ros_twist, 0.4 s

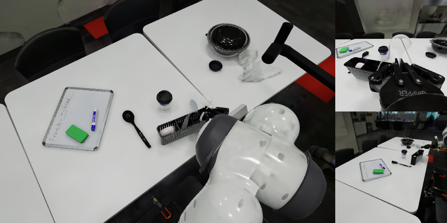R 350 -523 151, 96 -1 -27, -2 -100 -3, 12. Camera 74 -67 998, 39 -32 -86, -64 -77 0

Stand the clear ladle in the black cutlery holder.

twist: {linear: {x: 0.000, y: 0.001, z: 0.000}, angular: {x: 0.00, y: 0.00, z: 0.00}}
gripper: {position: 0.053}
